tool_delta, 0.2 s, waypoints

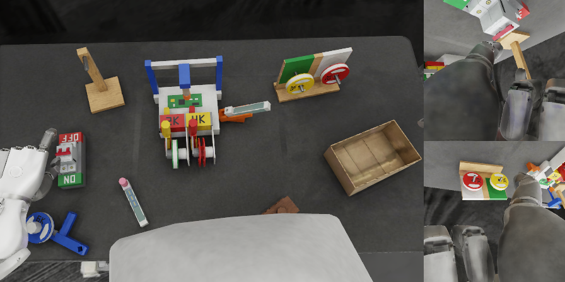R 397 555 303, -21 95 23, -28 17 -94, 96, tips -53 -41 201, -54 -153 198, -16 -72 106, 1 -77 95, 21 -84 84. L -343 718 263, -7 79 61, -10 -61 78, 36, tips -46 73 199, -45 120 199, -17 71 105, 1 78 96, 18 81 87. Camera 840, 0 93 37, 100 0 0

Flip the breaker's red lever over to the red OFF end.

R500500500500500500500 L501495501500501500499
